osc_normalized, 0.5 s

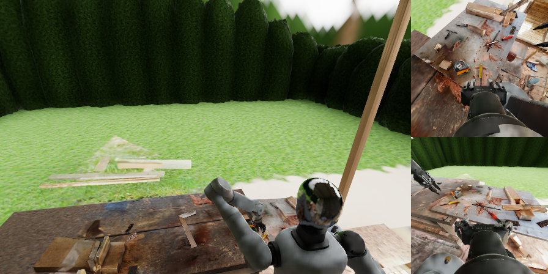R 295 -331 127, 77 24 -59, 28 -96 -3, 102. L 413 -12 135, 19 -32 -93, -87 -50 0, 45. Camera -537 530 1299, 91 -14 -39, -15 -99 0

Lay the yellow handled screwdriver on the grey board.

done
